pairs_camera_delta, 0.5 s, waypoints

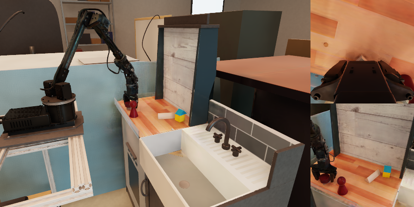R -113 6 964, 1 93 36, 65 27 -71, 56. Camera 362, 0 -94 -35

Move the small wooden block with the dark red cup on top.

position x=+0 y=+4 z=+1 rotation rx=-0.6 ry=+0.0 rz=+0.8 grip=-56
